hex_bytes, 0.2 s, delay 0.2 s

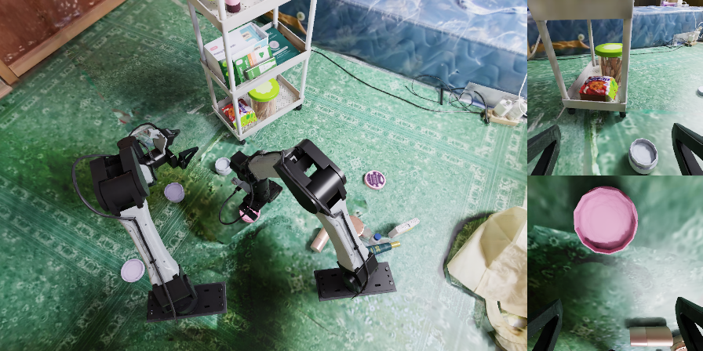R -26 954 390, 4 99 -10, 65 5 76, 98. L -285 848 591, 70 16 69, 70 0 -71, 98. Camera 1070, -2 88 47, 100 2 0

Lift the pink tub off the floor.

8617F681A7E383280E00079189384C78983684E000
